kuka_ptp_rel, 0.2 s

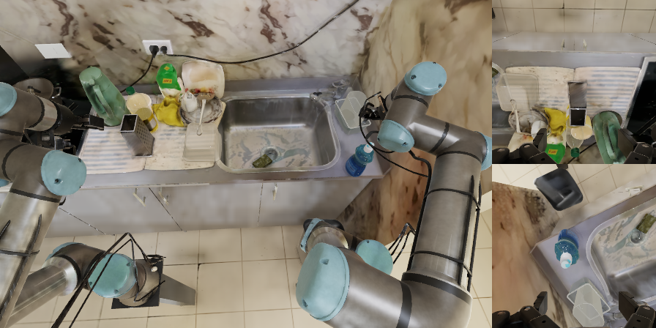R joints 59 -117 116 -109 -89 -4, 401 -465 572, 32 -16 -93, 46 89 0, 88. L joints 72 -126 111 -103 -82 -16, 378 443 650, 48 0 -88, 0 100 0, 88. Camera -122 -4 1257, 50 -2 -86, -5 -100 -1

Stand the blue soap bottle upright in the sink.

R: PTP_REL {A1 0.02, A2 -0.10, A3 0.14, A4 -0.17, A5 0.06, A6 0.19}
